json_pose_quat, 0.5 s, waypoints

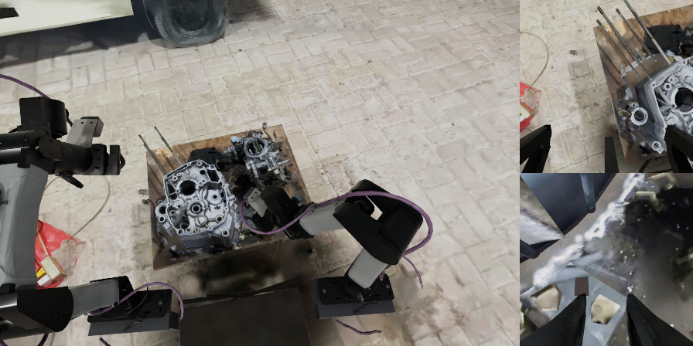R 248 -46 19, 42 53 -74, 79 -62 1, 32. L 290 320 292, 48 -4 -87, -6 -100 1, 90. Camera -118 -36 872, 52 -4 -85, -7 -100 0
{"right": {"position": [0.248, -0.046, 0.019], "rotation": [0.155, -0.838, -0.408, -0.327], "gripper": 0.032}, "left": {"position": [0.290, 0.320, 0.292], "rotation": [0.014, 0.968, -0.027, 0.250], "gripper": 0.090}}

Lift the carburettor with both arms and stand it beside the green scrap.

{"right": {"position": [0.267, -0.083, 0.089], "rotation": [0.122, -0.867, -0.267, -0.402]}, "left": {"position": [0.363, 0.145, 0.232], "rotation": [0.081, 0.941, -0.164, 0.284]}}
